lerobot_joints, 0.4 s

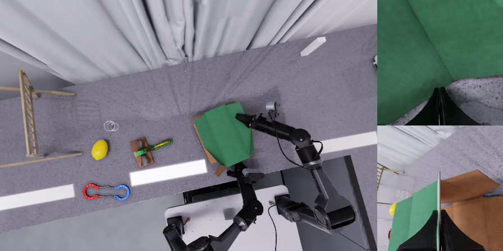R joints 7 105 -88 64 45 -18, 480 -91 164, 54 72 -44, 12 -58 -80, 3. L joints -73 115 -76 69 56 -87, 285 -79 21, 81 -5 -59, -29 -90 -33, 0. Camera 430 129 867, 8 -1 -100, -20 -98 0
{"right_j1.pos": 6.9, "right_j2.pos": 104.6, "right_j3.pos": -88.1, "right_j4.pos": 64.4, "right_j5.pos": 45.1, "right_j6.pos": -17.7, "right_grip.pos": 3, "left_j1.pos": -73.5, "left_j2.pos": 115.1, "left_j3.pos": -75.9, "left_j4.pos": 68.8, "left_j5.pos": 55.7, "left_j6.pos": -87.4, "left_grip.pos": 0}

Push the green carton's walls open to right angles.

{"right_j1.pos": 6.9, "right_j2.pos": 104.6, "right_j3.pos": -88.1, "right_j4.pos": 64.3, "right_j5.pos": 45.1, "right_j6.pos": -17.6, "right_grip.pos": 0, "left_j1.pos": -75.7, "left_j2.pos": 107.0, "left_j3.pos": -71.5, "left_j4.pos": 66.5, "left_j5.pos": 53.5, "left_j6.pos": -94.9, "left_grip.pos": 0}
